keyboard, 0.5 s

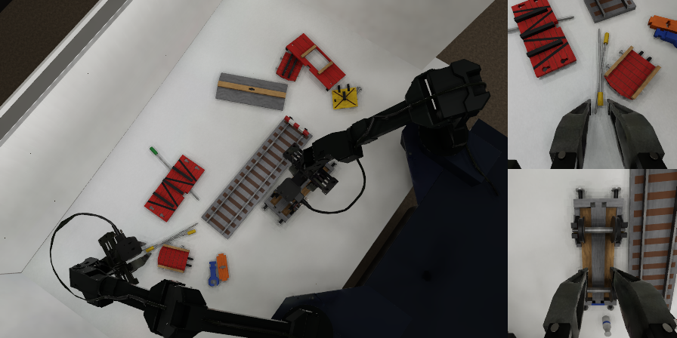R 131 1220 233, -12 99 -13, -73 0 69, 32. L -298 1254 48, 51 80 30, 49 1 -87, 23. Camera 1280, 0 98 21, 100 0 0

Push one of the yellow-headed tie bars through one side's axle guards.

R> x1
